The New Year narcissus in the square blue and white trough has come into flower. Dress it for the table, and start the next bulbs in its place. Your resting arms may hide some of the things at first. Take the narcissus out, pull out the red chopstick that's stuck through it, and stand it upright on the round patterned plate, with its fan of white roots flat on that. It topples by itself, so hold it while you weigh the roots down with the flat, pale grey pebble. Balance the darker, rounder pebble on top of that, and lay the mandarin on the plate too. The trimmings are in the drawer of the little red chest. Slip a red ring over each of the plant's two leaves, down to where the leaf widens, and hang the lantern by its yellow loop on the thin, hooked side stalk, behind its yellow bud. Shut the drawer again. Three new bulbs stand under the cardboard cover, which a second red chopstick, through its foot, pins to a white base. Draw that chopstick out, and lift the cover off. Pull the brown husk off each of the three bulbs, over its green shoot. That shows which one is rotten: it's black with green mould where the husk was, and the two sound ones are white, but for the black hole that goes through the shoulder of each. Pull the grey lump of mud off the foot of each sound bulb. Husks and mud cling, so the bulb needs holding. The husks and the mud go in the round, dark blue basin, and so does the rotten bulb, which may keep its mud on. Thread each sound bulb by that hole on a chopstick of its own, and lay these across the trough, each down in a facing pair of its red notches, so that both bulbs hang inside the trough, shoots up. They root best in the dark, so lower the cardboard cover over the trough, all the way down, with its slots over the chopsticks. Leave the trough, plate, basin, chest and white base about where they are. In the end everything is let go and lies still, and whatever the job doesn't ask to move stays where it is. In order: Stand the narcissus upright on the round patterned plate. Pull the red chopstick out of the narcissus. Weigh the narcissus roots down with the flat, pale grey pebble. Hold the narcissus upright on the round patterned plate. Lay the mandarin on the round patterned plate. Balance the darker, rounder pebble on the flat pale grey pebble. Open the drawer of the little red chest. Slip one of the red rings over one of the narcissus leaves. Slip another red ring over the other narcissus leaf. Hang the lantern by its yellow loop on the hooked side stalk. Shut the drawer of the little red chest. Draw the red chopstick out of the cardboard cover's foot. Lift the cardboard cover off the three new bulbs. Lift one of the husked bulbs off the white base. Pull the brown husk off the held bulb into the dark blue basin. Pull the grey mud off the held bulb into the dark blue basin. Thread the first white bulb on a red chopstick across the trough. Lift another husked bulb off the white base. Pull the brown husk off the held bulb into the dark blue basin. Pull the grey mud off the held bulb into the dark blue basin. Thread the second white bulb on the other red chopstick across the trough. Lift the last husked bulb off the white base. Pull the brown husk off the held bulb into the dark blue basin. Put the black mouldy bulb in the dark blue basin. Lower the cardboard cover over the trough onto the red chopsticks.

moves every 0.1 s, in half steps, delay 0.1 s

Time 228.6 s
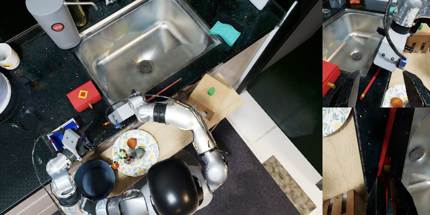C572 R478755335490597521443477579006e520702307 L450718306560525576579498439054e435732239

R486504523510502508495
R485502518509502505495
R485502518509502505495
R484502516507502505495
R487502519507502505495
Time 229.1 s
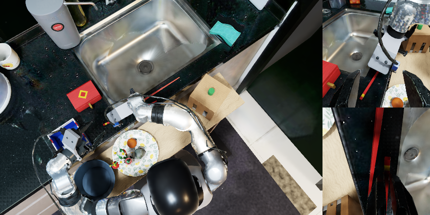C572 R476758338487596525446472579006e519704307 L450718306560525576579498439054e435732239

R491498514507500505495
R494494511506500502495
R494494504
R494494504
R497492508
